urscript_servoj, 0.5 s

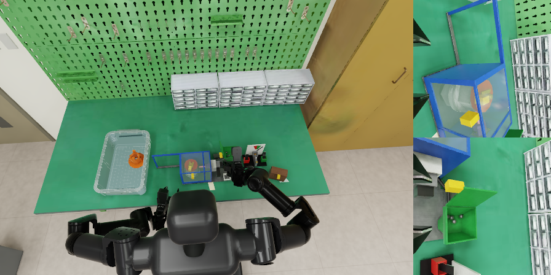R joints -12 -51 30 -121 -91 36 -54, 479 -203 195, 70 10 -71, 3 -99 -11, 54. L joints -35 64 -97 -129 57 -9 58, 358 128 150, 85 -23 -47, -27 -96 0, 59. Camera -109 -39 1425, 53 -3 -85, -8 -100 -1
servoj([-0.2078, -0.8878, 0.5164, -2.1087, -1.5831, 0.6232, -0.9475]) # right
rq_move(125) # right
servoj([-0.6058, 1.1089, -1.6955, -2.2495, 0.9987, -0.1526, 1.0057]) # left
rq_move(113) # left

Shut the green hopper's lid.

servoj([-0.3633, -0.7481, 0.5856, -1.9924, -1.6128, 0.7084, -1.0339]) # right
rq_move(168) # right
rq_move(110) # left
